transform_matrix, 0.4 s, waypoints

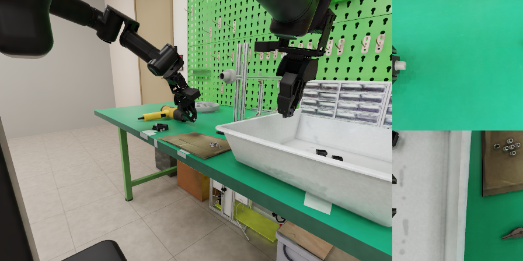R 552 -375 158, 11 20 -97, 99 1 11, 26. L 600 132 40, 47 1 -88, -88 7 -47, 24. Camera -11 -660 255, 60 75 -27, 78 -63 0
right matrix: -0.029 0.993 0.111 0.552 0.980 0.006 0.198 -0.375 0.196 0.115 -0.974 0.158; gripper: 0.026
left matrix: -0.055 -0.880 0.471 0.600 -0.998 0.067 0.009 0.132 -0.040 -0.469 -0.882 0.040; gripper: 0.024

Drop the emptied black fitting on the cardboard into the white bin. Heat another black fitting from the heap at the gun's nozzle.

right matrix: -0.033 0.993 0.116 0.560 0.979 0.009 0.205 -0.386 0.203 0.121 -0.972 0.163; gripper: 0.000
left matrix: -0.054 -0.882 0.468 0.599 -0.998 0.065 0.007 0.131 -0.037 -0.467 -0.884 0.040; gripper: 0.000
